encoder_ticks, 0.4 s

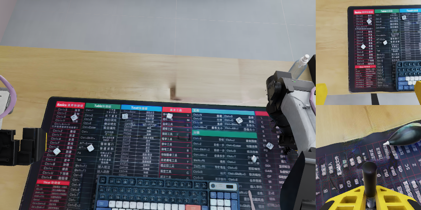R joints -6 127 105 -76 42 102, 388 -397 97, -18 -65 -74, -97 25 1, 9. L joints 13 76 97 -84 7 11, 271 290 313, 47 -2 -88, 0 -100 2, 94. Camera 75 0 852, 47 2 -88, 6 -100 1
1985,3499,3239,1184,2521,3212,9,2192,2914,3156,1095,2128,2168,94

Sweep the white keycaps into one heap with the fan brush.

1981,3495,3222,1194,2550,3212,0,2192,2914,3156,1095,2128,2168,94
